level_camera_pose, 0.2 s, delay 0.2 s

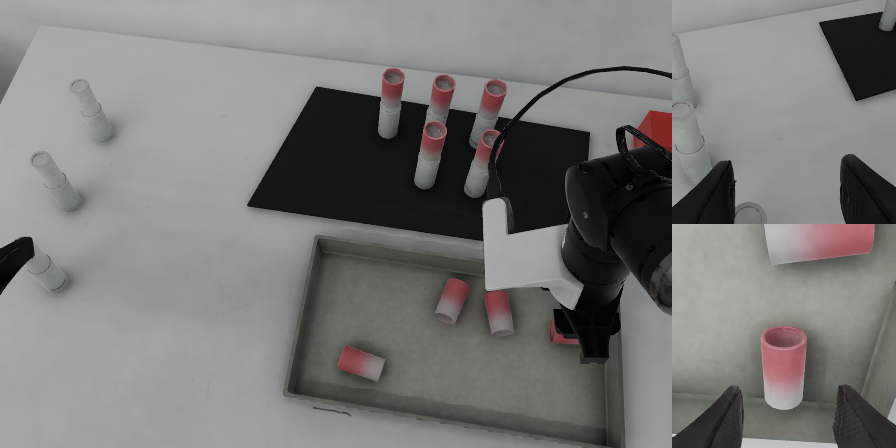R 234 611 232, 16 99 -1, 7 0 100, 38. L -303 530 266, 49 42 76, 85 -6 -52, 44. Camera 681, 0 88 47, 100 0 0
R558653308516599499507500600038 L424632317549542576585494448044

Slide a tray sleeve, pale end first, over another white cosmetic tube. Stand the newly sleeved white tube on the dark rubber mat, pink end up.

L416649314546547576586498449044
